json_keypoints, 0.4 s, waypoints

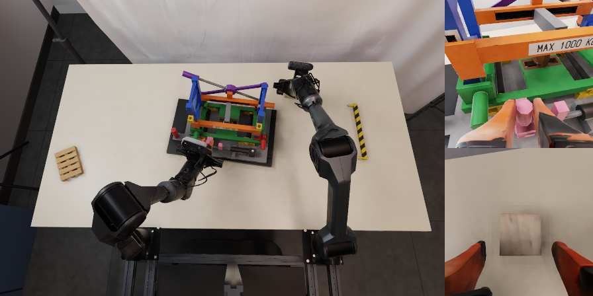R 566 -243 63, 48 -10 -87, -20 -98 1, 77. L 330 80 98, 83 -30 -47, -34 -94 1, 15. Camera 2 -3 980, 33 3 -94, 2 -100 -3
{"right": {"points": [508.2, -230.5, 167.9, 575.2, -195.1, 63.0, 556.2, -290.0, 63.5]}, "left": {"points": [230.4, 116.3, 154.3, 324.1, 63.1, 98.5, 336.0, 96.5, 97.9]}}

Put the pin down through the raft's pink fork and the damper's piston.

{"right": {"points": [508.0, -230.8, 168.1, 574.9, -195.1, 63.2, 555.9, -290.2, 63.6]}, "left": {"points": [235.2, 126.1, 146.8, 327.0, 71.5, 91.1, 335.4, 89.6, 90.8]}}
